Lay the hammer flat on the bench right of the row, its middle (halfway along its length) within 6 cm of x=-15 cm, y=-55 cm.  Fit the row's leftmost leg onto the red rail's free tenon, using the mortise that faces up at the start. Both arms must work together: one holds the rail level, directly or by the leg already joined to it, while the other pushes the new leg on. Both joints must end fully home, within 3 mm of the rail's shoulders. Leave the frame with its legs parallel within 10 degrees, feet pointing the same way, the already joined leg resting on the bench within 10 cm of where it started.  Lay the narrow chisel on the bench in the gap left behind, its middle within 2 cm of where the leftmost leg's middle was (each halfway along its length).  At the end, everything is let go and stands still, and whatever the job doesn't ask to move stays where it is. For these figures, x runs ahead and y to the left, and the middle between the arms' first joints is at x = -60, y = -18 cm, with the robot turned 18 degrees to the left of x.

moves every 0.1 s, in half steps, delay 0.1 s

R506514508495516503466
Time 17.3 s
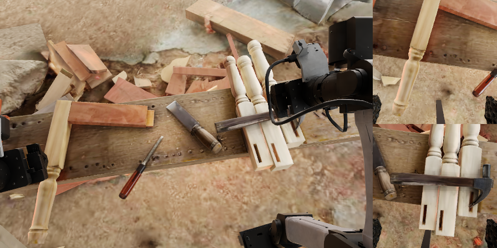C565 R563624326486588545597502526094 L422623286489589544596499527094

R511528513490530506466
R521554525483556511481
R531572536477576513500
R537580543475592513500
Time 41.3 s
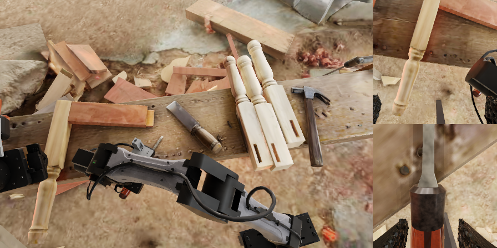C565 R467697297512598515587497452047 L422623286489589544596499527094

R494478507501502506460
R494478507501502506474
R494478507501502506478
R494456507501502506478
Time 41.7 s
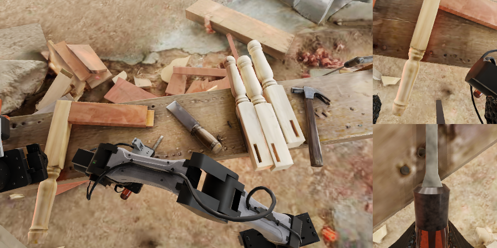C565 R467697297512598515587497452023 L422623286489589544596499527094

R494434507501502506478
R508400512501498506490
R527372516501496504490
R576372534502488502490 L530512503502496490500
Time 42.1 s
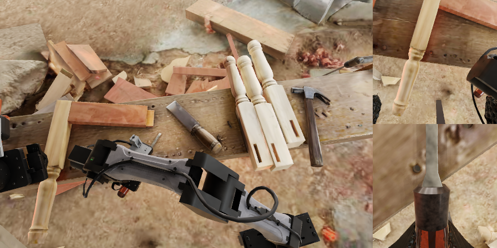C565 R466692298510598516588499452023 L422623286489589544596499527094

R611380552503482503490 L560526505505492479500
R644402563504474499490 L611546509509486461500
R646426570506470499490 L647552513516478448500
R636442572508466500490 L668552519520472439500
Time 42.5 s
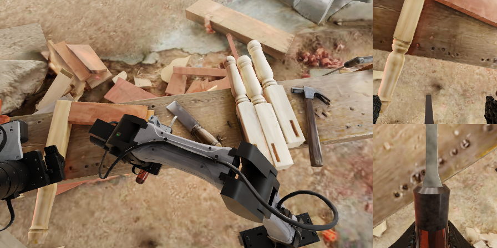C565 R484675306509598516590499457023 L433630286497591542595490529094

R625448573512462503490 L670550526523466435500
R620446578513460505490 L667550534524462432500
R621444581515458505490 L666548537524458430500
R623446581515458505490 L667542542525456426500
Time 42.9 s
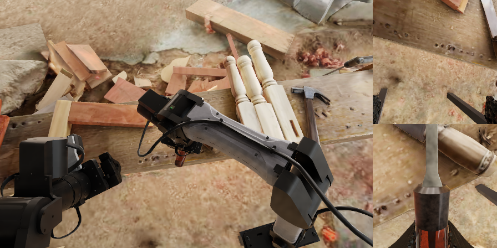C565 R508669316508598518595498468023 L460643286517587546586464536094

R624452579515458505490 L668534548525456426500
R622458577514456503490 L664530553525454424500
R618462576513454505490 L663526557527452424500
R612466577513452507490 L663524559529452425500
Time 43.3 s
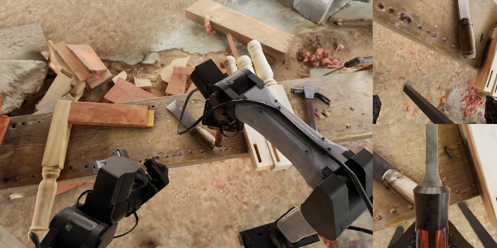C565 R533662328508597522598497480023 L488656286537577552566439544094

R612466577512450509490 L666524562531456427500
R610464578514450509490 L664522562538462433500
R609460582516448510490 L664516562545466436500
R589454586520450511490 L665512558550474442500
